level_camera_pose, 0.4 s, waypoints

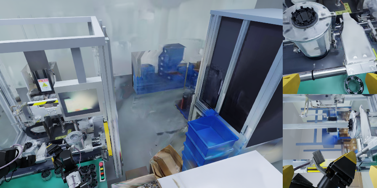R -550 828 643, -86 2 51, 1 100 -2, 93. L -731 886 647, -12 61 78, 99 1 14, 78. Camera 1104, 0 53 85, 100 0 0
R363707411414502551501600498093 L317721412488561578599501514078

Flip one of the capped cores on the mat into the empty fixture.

R363707411414502551501600498094 L334736398504542591600500495078
